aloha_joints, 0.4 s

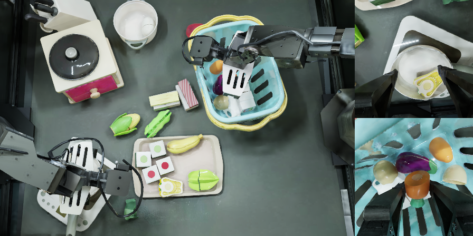R joints -22 4 27 0 54 -3, 129 -139 67, 3 8 -100, 95 -30 0, 30. L joints -24 -8 36 5 61 -19, -95 210 88, 8 -3 -100, -98 16 -8, 59. Camera -166 3 891, 23 0 -97, -4 -100 -1
[-0.424, -0.131, 0.633, 0.092, 1.072, -0.324, 1.00, -0.384, 0.066, 0.468, -0.001, 0.934, -0.061, 0.50]

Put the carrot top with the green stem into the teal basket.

[-0.424, -0.131, 0.633, 0.092, 1.072, -0.324, 1.00, -0.380, 0.079, 0.474, -0.001, 0.931, -0.061, 0.00]
